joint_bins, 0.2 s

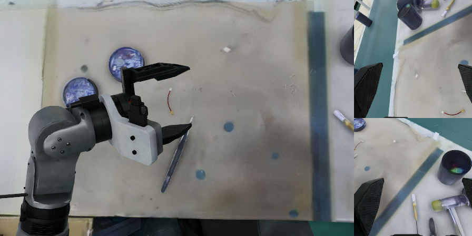R joints 26 -39 -71 -43 33 71 68, 161 -287 178, 75 30 -59, 32 -95 -7, 82. L joints -39 30 -20 -9 3 -4 -73, 253 -34 158, 1 -90 -43, -74 28 -61, 82. Camera 140 -54 713, 17 6 -98, -33 -94 -12

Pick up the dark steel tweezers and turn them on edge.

128 128 128 128 128 128 128 255 103 124 89 144 138 96 131 255
